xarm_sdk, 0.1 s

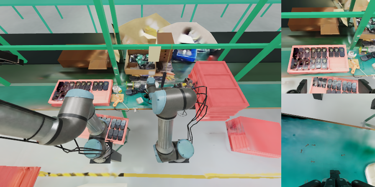R 521 -104 30, 0 0 -100, -17 99 0, 2. L 270 525 785, 49 0 -87, -1 -100 -1, 88. Camera -101 -16 1126, 53 0 -85, -1 -100 -1
right.set_servo_cartesian([521.2, -104.1, 30.3, 179.9, -0.1, -170.4])
right.set_gripper_position(18)
left.set_servo_cartesian([270.3, 524.6, 784.7, -179.3, -29.6, -0.9])
left.set_gripper_position(850)

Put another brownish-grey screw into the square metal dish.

right.set_servo_cartesian([520.4, -100.0, 29.9, 179.9, -0.1, -171.0])
right.set_gripper_position(0)
